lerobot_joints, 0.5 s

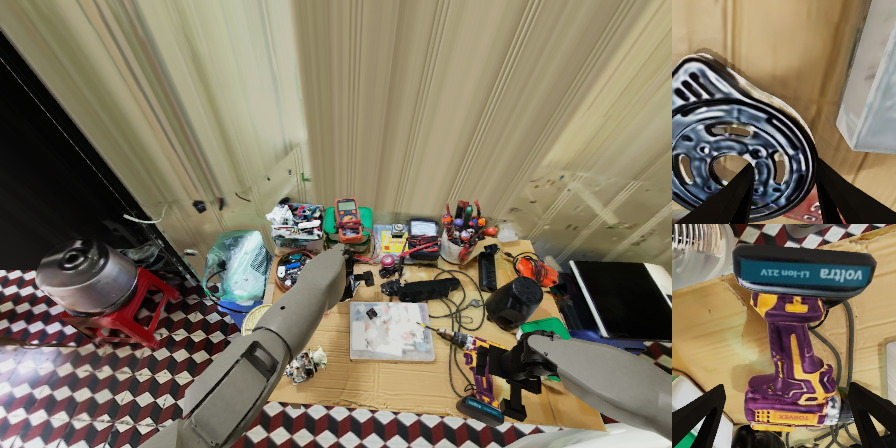R joints -12 -65 60 106 58 21 55, 326 -324 108, 1 0 -100, 33 94 0, 90. L joints 29 8 -44 -48 -50 30 64, 587 65 18, 0 1 -100, -100 -10 0, 43. Torso joints -275. Base. Camera 159 63 936, 62 1 -79, 0 -100 -2
{"right_j1.pos": -11.8, "right_j2.pos": -65.1, "right_j3.pos": 59.9, "right_j4.pos": 105.8, "right_j5.pos": 57.9, "right_j6.pos": 21.2, "right_j7.pos": 54.7, "right_grip.pos": 100, "left_j1.pos": 29.0, "left_j2.pos": 7.8, "left_j3.pos": -43.7, "left_j4.pos": -47.6, "left_j5.pos": -50.1, "left_j6.pos": 29.8, "left_j7.pos": 63.7, "left_grip.pos": 48, "t1.pos": -275.0, "forward.pos": 0.0, "left.pos": 0.0, "turn_left.pos": 0.0}

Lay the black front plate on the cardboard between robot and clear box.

{"right_j1.pos": -11.8, "right_j2.pos": -65.1, "right_j3.pos": 59.9, "right_j4.pos": 105.8, "right_j5.pos": 57.9, "right_j6.pos": 21.2, "right_j7.pos": 54.7, "right_grip.pos": 100, "left_j1.pos": 28.5, "left_j2.pos": 9.6, "left_j3.pos": -43.9, "left_j4.pos": -54.4, "left_j5.pos": -50.3, "left_j6.pos": 32.4, "left_j7.pos": 68.2, "left_grip.pos": 17, "t1.pos": -275.0, "forward.pos": -0.1, "left.pos": -0.3, "turn_left.pos": 0.0}
